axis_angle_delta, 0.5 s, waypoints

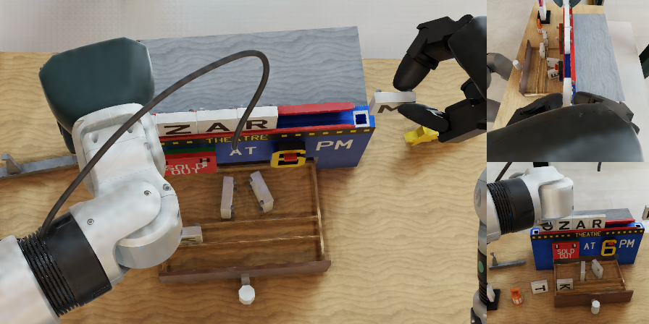R 407 -150 254, -5 74 -67, 100 8 1, 12, tips -25 70 123, -25 90 121, -58 39 54. L 384 88 235, 0 -10 -100, 100 7 -1, 14, tips 12 70 124, 11 86 122, 46 35 50. Camera 144 -8 880, 31 0 -95, 2 -100 0

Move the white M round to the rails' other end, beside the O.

right position: -2.8 8.5 7.3; rotation: 0.59 -0.35 -0.73 10.3; gripper: 0.0; index: 0.0 0.0 0.0
left position: 0.1 -0.4 5.3; rotation: -0.99 -0.12 -0.11 16.4; gripper: 2.6; thumb: 0.1 -0.4 0.1; index: 0.1 0.2 0.1
